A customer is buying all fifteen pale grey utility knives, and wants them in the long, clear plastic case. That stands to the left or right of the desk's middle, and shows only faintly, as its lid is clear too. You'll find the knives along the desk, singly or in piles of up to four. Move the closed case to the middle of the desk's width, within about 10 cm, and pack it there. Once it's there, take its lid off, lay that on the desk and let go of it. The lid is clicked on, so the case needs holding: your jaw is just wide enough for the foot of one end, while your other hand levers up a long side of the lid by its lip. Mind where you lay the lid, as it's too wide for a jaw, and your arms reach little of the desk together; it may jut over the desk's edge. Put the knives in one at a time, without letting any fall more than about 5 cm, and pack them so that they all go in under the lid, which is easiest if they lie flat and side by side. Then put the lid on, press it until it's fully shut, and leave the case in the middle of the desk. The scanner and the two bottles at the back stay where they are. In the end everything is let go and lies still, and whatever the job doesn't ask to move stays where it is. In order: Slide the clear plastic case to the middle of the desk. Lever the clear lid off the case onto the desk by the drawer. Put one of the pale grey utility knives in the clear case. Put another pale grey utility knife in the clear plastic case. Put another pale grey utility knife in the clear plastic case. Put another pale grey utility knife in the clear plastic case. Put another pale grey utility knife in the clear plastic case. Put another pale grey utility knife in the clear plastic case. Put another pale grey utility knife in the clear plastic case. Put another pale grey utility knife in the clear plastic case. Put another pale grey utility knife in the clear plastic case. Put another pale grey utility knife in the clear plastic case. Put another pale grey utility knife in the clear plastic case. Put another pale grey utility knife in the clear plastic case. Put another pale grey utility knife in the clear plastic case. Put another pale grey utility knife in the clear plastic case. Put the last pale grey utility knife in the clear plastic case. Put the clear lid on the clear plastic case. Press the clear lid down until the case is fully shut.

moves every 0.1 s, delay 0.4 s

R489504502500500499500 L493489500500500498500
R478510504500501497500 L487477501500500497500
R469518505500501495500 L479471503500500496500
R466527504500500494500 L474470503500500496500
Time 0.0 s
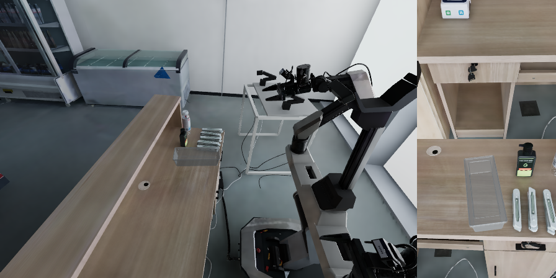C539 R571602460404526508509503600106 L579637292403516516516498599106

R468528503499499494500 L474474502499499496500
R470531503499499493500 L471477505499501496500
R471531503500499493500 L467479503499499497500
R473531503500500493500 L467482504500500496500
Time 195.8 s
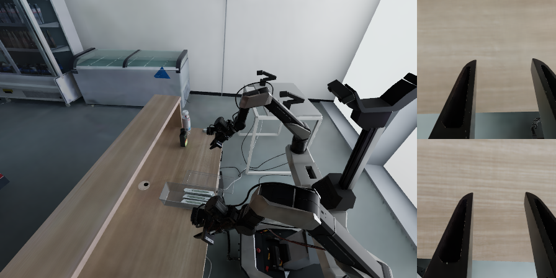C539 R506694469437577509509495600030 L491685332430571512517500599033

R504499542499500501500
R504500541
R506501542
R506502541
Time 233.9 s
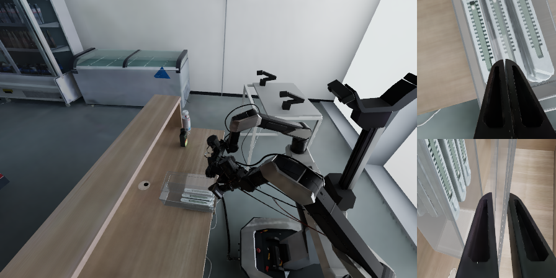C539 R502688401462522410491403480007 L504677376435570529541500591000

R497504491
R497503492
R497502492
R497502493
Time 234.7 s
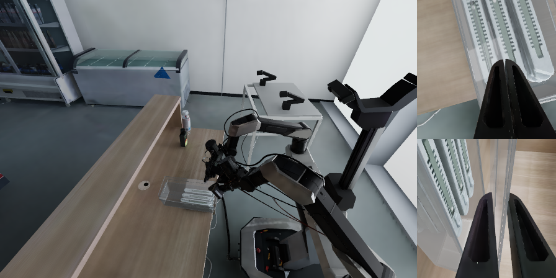C539 R499691396461522410491402480007 L504677376435570529541500591000

R500498499
hold
hold
hold
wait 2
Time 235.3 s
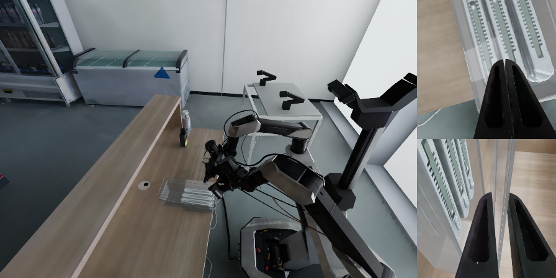C539 R499692395462521410491402481008 L504677376435570529541500591000

R499503499 L497502501500501501500
R499507497500499500493 L494504502501502501500
R500510496 L490507503502504502500
R500512496500498500493 L487508503502504503500
R500511497 L483510502502504504500
R500510499 L481511503503505505500
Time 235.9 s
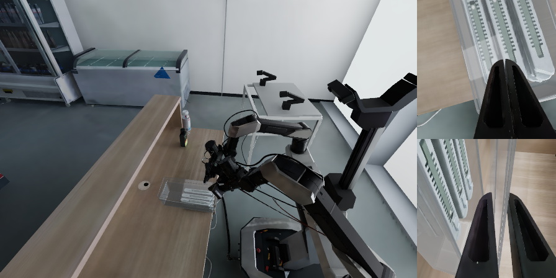C539 R499692394462521410492402481008 L504677376435570530541500591000

R501509500 L480513504503505505500
R501510500 L479514504503505505500
R502508501 L479514505503506505500
R504507502 L478513504503506505500
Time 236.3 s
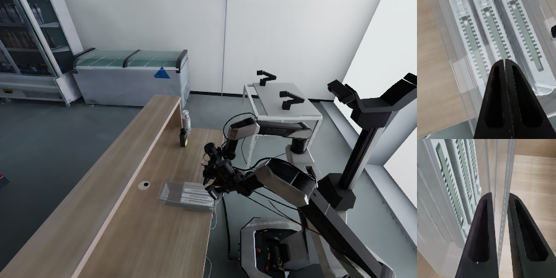C539 R498695393463521410492402481008 L499680379435567536548499588000

R505505503 L478513503503506505500
R505505504 L478513503503505505500
R505505505 L481513503503504504500
R505505505 L484513504502503504500
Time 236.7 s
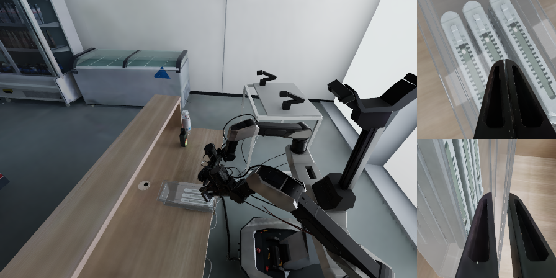C539 R498696393463520409494402481008 L492685381434561545556499583000

R503505504 L489507502501501503500
R503505505 L492506502
R503505506 L493506502501501501500
R503505505 L493504501
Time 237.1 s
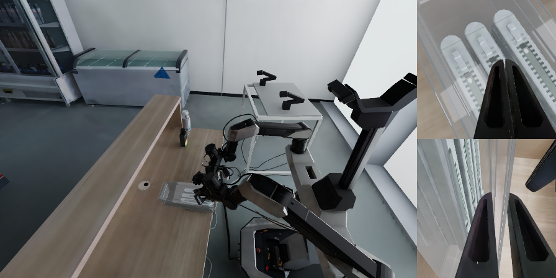C539 R499696393463519409494402481008 L486691383435556552562500579000

R504505505 L494505499
R504505505 L496506500
R504505505 L497506501
R503505504 L498507500
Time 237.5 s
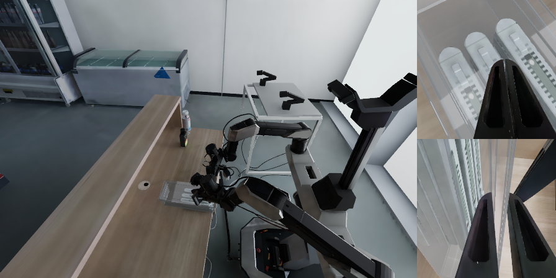C539 R500696394463519409495402481008 L483693385434553553563500578000

R503505504 L499506499
R503505503 L499505499
R503505503 L499507498
R502505503 L499507498
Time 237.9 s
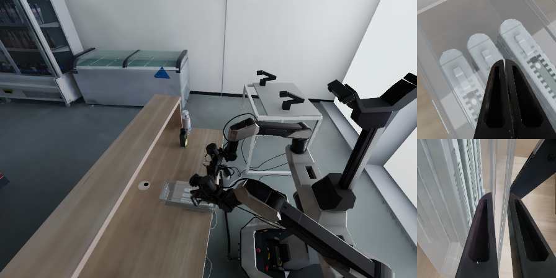C539 R500696394463519409495402481008 L482695385434553553563500578000

R502504502 L499506498
R502504502 L500505497
R501504501 L500506497
R501504501 L500505497
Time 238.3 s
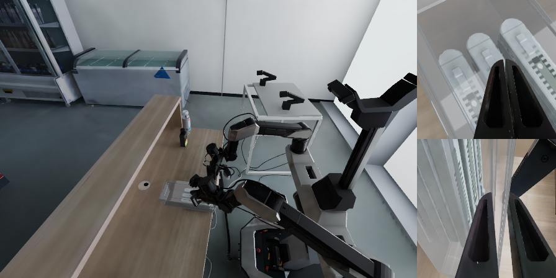C539 R500696394463520409495402481008 L481696386434552554563500578000

R501504501 L500505497
R501503501 L500504497
R501502500 L500504498
R501502500 L501503498
R501502500 L501503499
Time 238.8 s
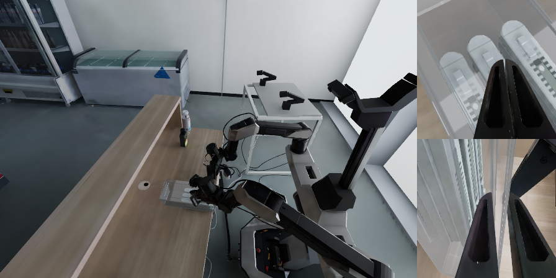C539 R501696395463520409495402481008 L481696386434552554563500578000

R500502500 L501503499
L501503499
L501503499
L501502499
L501502499
L501502500
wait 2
R500499500500500500514
hold
R499495500500500502505
R498494500 L499498501
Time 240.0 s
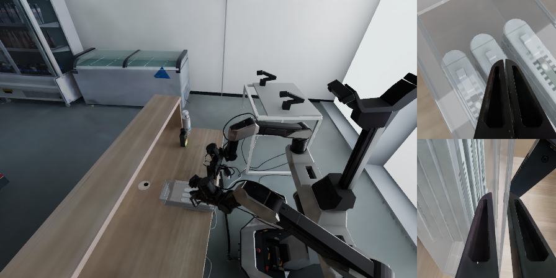C539 R501697395463520409494402481007 L481696385434552554563500578000

R499494503
R500494506
R501494508
R501493509
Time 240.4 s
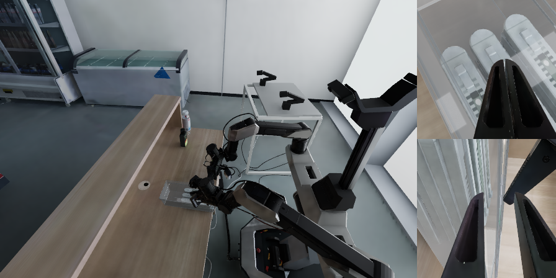C539 R501698395464521409492402481016 L481697385434553553563500578000

R502496513500501502505 L500498500
R500493514499500505505 L499497501
R498490510499500506500 L499497501
R497491509500500506507 L499499501
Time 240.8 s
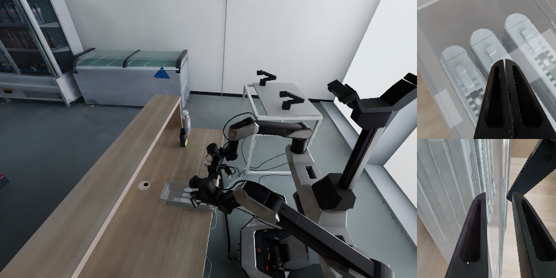C539 R503698396464521409491402481015 L481698385434553553563500578000

R498492508500499506507 L500500500
R498492508500500505500 L500501500
R497491507500500505500
R496489502500500506500 L500502500
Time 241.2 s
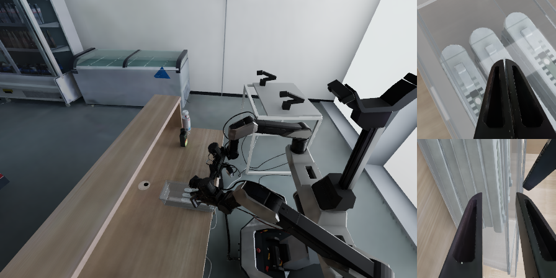C539 R505702402464523410487403481020 L481698385434553553563500578000

R494487500499500506500 L500504500
R494487498499499505500 L500506500
R495488498500499505500 L500507500
R494487499500499506500 L501507500
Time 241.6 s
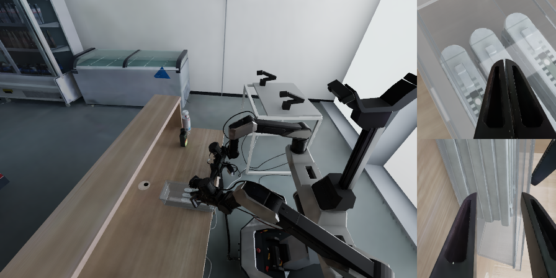C539 R506703405464523410487403480026 L481698385434553553563500578000

R493486499500500506500 L501509499
R495489499500500504500 L501510499
R496492499500500503500 L502511499
R498495499 L503511498
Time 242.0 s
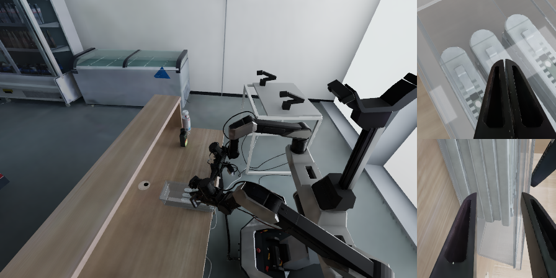C539 R507704405464523410487403481026 L481698385433552554563500578000

R499497499 L503511498
L503509498
L503509498
L503509498
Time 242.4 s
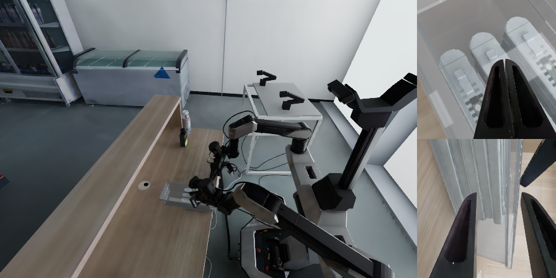C539 R506702405463522410490402481026 L480699386433551554563500578000

L503508498
L502508498
L502508498
L502507498
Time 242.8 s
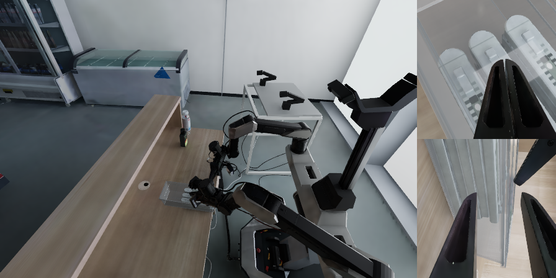C539 R506701405463521410491402481026 L480699386433551554563500578000

L502507498
L502506498
L502506498
L502506498
L502506498
L502505499
L502505499
L502505499
L502505499
L502505499
L502505499
L502505499
L502505499
L503496498
L504486497
L508473493
L509460490
L509447489502500503500
L505434490504500505500
L503425492505499507500
L503424492506499508500
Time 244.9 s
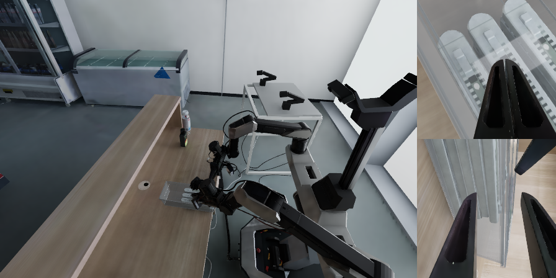C539 R506701405463521410491402481026 L484699383436556552563500578000

L499443497506500507500
L494460502505500507500
L492473504504499506500
L492474505504499506500
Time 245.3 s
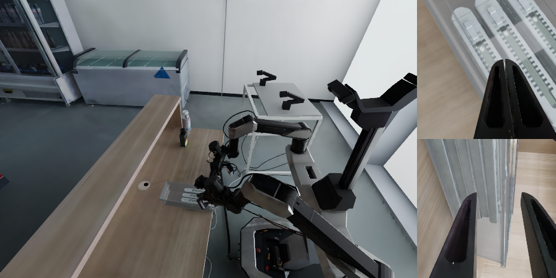C539 R506701405463521410491402481026 L491688376438560551563500577000

L491472506505500506500
L491470507505500507500
L493476505504500505500
L496484504503500503500
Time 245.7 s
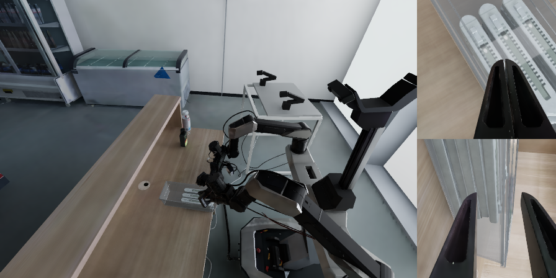C539 R506701405463521410491402481026 L492682375437559551563500577000

L498493502
L499497501
hold
hold
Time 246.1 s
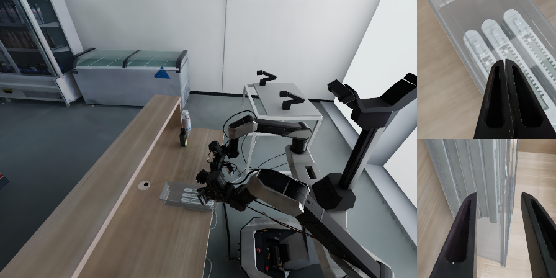C539 R506701405463521410491402481026 L491678375435555553563500578000

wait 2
R505493509 L507492491500500500514
R510485518501500499500 L513485482500500500512
R516474530502501499500 L520474471500500500527
R517466539502502499500 L523468465500499501519
R510474528 L516479475499499501511
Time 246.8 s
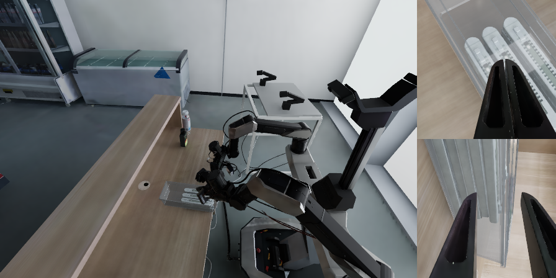C539 R506701405463521410491402481026 L491676376435554553563500578001

R501485513 L507493490
R499495502 L502504498
L502505498
R502501500 L502504499
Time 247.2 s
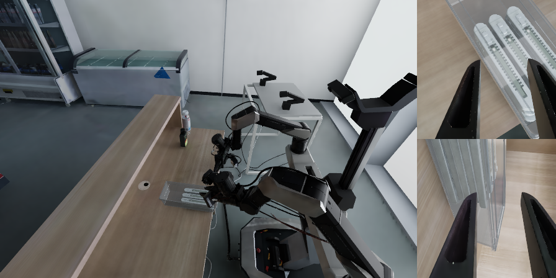C539 R512693415463524410490403478026 L498666366434553554563500578029

R502501500 L501503499
R501501500 L501502499
hold
hold
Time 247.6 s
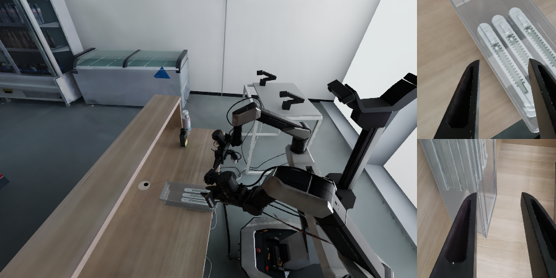C539 R511690417462524411491403478026 L498665365434552553563500578029

hold
hold
hold
hold
